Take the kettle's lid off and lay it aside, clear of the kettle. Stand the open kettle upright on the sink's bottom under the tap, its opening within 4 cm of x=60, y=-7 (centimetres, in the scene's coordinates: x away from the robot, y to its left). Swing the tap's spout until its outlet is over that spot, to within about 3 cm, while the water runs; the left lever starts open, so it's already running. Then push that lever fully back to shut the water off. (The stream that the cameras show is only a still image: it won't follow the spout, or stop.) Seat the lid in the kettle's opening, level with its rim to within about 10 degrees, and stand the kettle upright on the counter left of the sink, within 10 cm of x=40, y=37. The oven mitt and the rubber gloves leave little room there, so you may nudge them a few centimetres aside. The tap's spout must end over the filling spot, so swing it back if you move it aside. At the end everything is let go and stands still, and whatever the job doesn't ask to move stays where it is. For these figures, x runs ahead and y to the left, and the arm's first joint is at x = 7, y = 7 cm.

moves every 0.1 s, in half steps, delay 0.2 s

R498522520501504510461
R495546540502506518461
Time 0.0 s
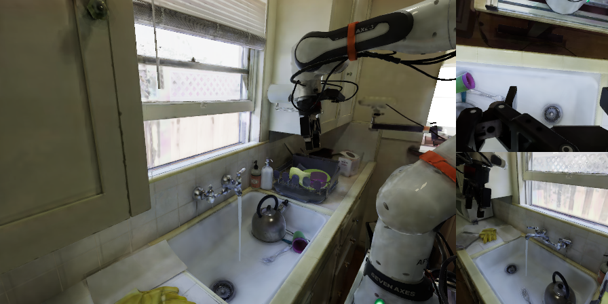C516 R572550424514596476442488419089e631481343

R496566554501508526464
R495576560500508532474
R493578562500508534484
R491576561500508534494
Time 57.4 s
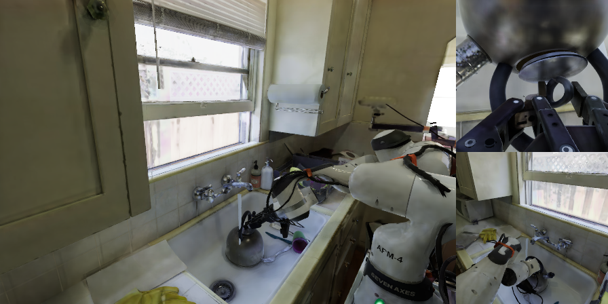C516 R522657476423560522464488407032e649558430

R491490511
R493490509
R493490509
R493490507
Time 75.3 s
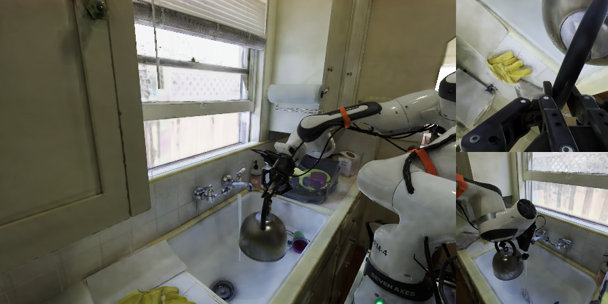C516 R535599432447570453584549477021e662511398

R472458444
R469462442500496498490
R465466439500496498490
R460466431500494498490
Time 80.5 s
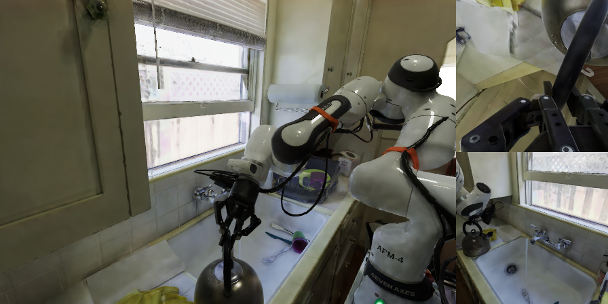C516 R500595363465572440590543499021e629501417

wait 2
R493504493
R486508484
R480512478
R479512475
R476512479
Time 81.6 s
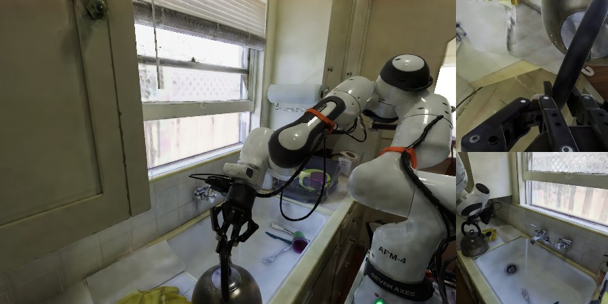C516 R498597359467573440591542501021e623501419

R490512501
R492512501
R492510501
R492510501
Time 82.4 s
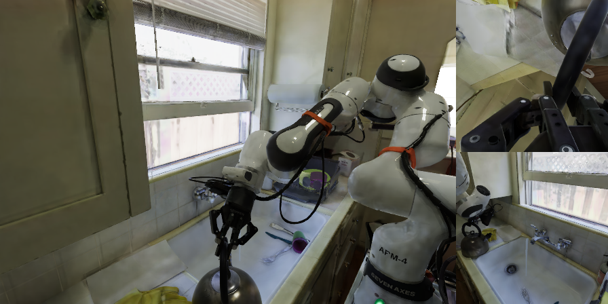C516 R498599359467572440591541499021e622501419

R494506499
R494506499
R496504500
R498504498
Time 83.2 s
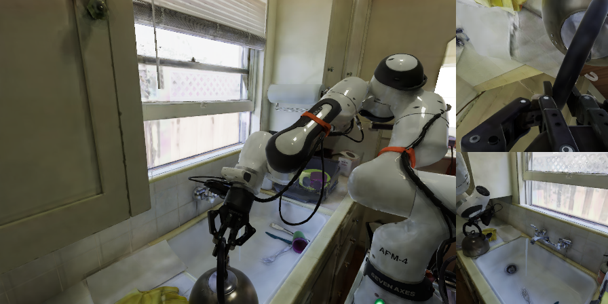C516 R496599359465572440590543499021e620500419

R506504499
R506504499
R506504499500500500540
R506504499500500500540
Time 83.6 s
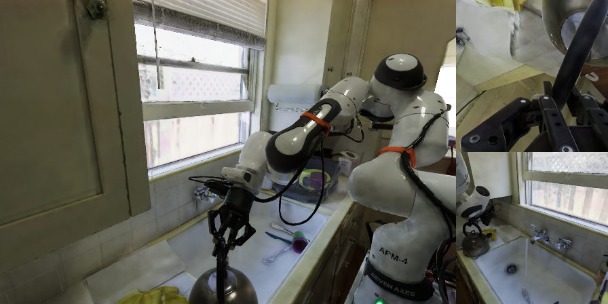C516 R496599359465572440590543499021e620500419

R506504499500500500540
R504504500500500498536
R502502504500500498527
R501500506500502498518
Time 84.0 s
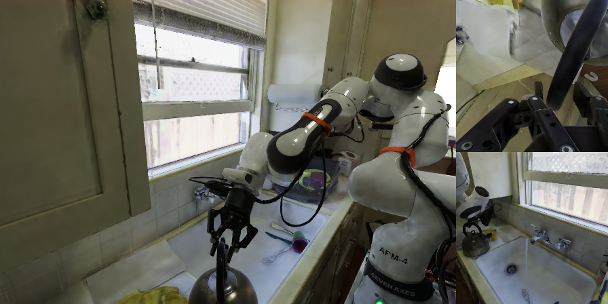C516 R497600358465572440590544500048e620500419

R501500506500500498509
R502500504
hold
hold
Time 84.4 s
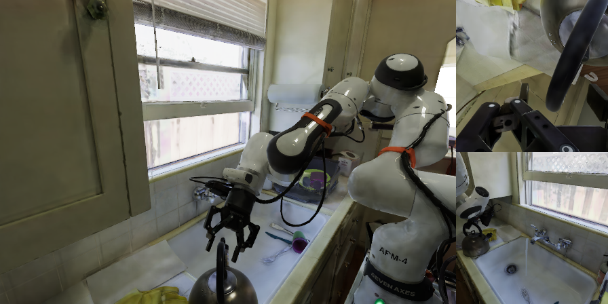C516 R497600359464572440590544499067e621500419

hold
hold
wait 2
R506466517
R516432534
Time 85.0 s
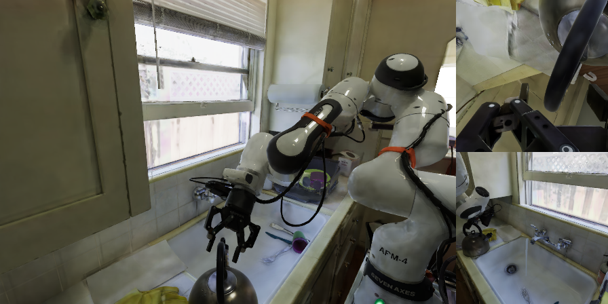C516 R497600358465572440590543499067e622500418

R522404549
R528388554
R528380552496506504500
R529378548494506503500
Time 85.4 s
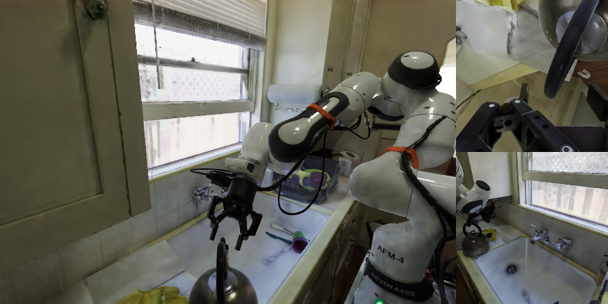C516 R500591365467574442591542503067e630500414

R521408531494504503500
R510442515494504503500
R502470502494504501500
R498486496
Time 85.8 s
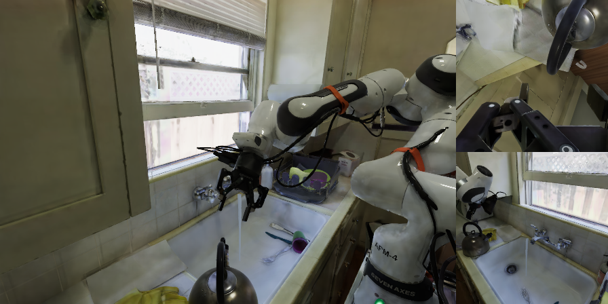C516 R504577371466574442590543501067e641502411

R498490498
R496490498
R496490498
R496492498
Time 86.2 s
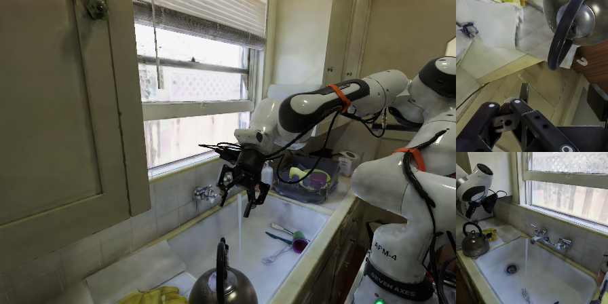C516 R504576371466573441590543500067e643503411

R498494500
hold
hold
hold
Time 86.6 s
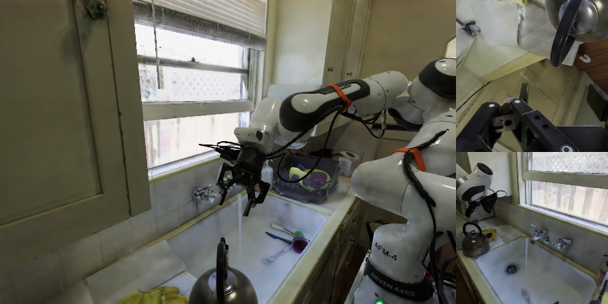C516 R504575370465572440590543499067e644504411

R500504502
hold
hold
hold
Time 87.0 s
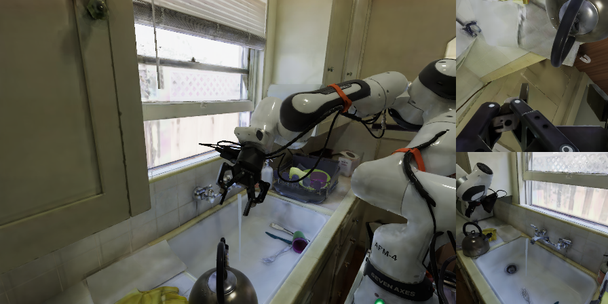C516 R504575370465572441590543499067e644505411

hold
hold
hold
hold
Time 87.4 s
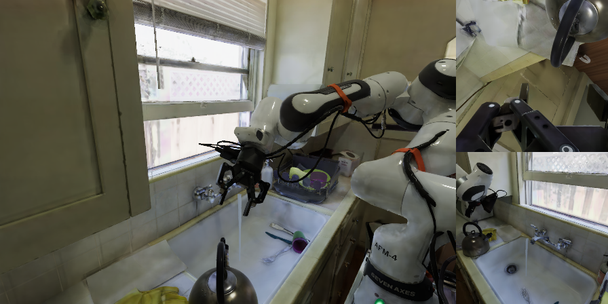C516 R504575370465572441590543499067e644505412

hold
hold
hold
hold
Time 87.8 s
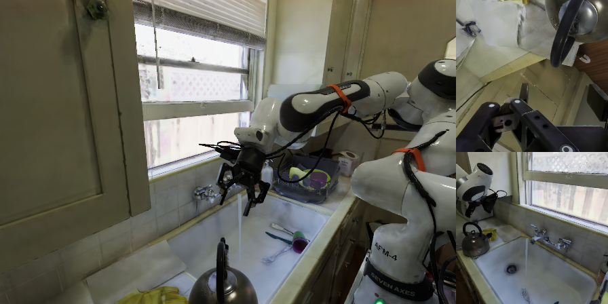C516 R504575371465572440590543499067e644505412

hold
hold
hold
hold
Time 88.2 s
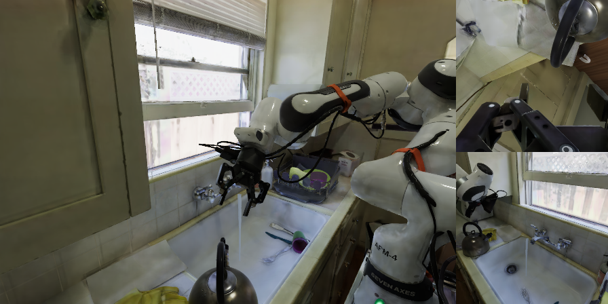C516 R504575371465572440590543499067e644505412

done
